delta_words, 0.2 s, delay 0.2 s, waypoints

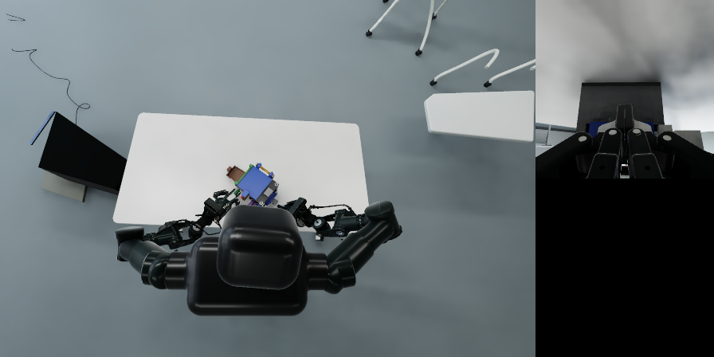R 70 1216 262, -55 70 45, -63 0 -78, 3. L -134 1204 326, 52 47 71, 78 7 -62, 28. Camera 1283, 1 95 31, 100 -1 0

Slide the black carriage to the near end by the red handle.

R right 0 tipaway 0 close 1 L left 5 up 1 near 7 tipaway 0 close 1
